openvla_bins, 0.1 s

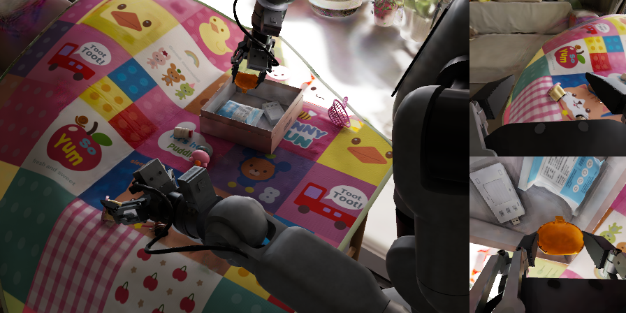R 27 -191 1544, -25 68 69, -97 -19 -16, 61. L -211 56 1109, -74 -20 65, 64 -52 57, 98. Camera 959, 0 -75 -66

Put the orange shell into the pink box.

128 132 133 128 128 128 55 128 128 128 128 128 128 255
